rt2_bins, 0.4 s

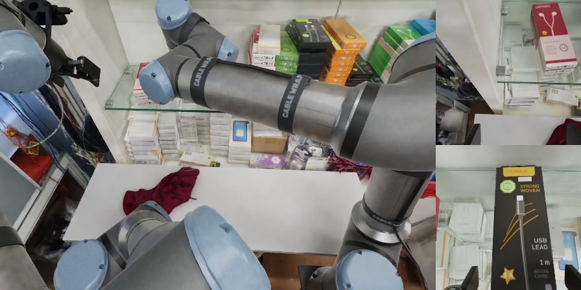R 567 118 334, 53 2 -85, 2 -100 0, 88. L 375 371 434, 51 2 -86, 2 -100 0, 88. Camera -119 -6 773, 66 4 -75, 4 -100 -2

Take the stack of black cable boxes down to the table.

0 139 128 114 128 128 128 0 128 128 128 128 128 128 0
